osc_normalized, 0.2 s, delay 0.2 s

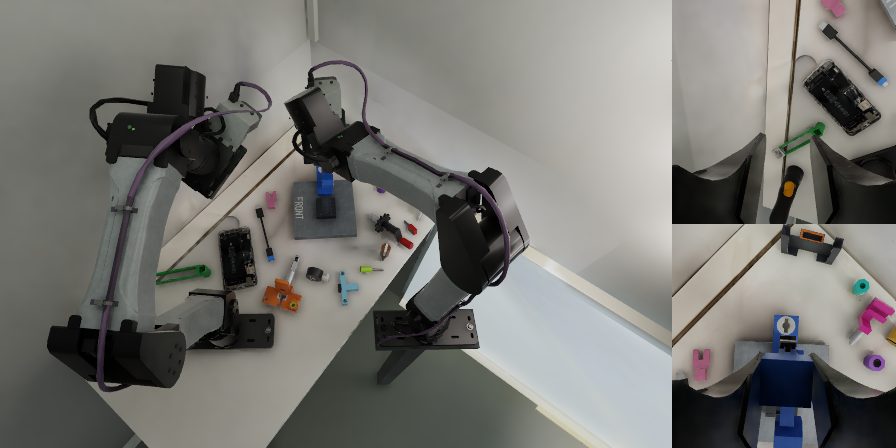R 348 1 160, 78 6 -63, 9 -100 1, 34. L 216 204 244, 50 -5 -86, -56 -78 -28, 36. Camera -192 -8 837, 47 -2 -88, -2 -100 1

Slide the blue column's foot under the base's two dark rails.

[-0.005, 0.007, -0.005, 0.007, 0.044, 0.008, 0.54, 0.000, 0.000, 0.000, 0.000, 0.000, 0.000, 0.19]
